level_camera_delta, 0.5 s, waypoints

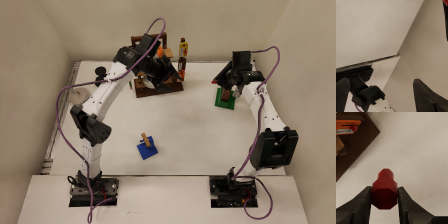R 235 716 587, -7 71 71, 74 51 -44, 22. L 32 654 518, 60 75 27, 66 -65 36, 60. Camera 964, 1 86 50, 100 -1 0

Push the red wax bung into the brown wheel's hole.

R569536544462517468478 L512517547545493536501
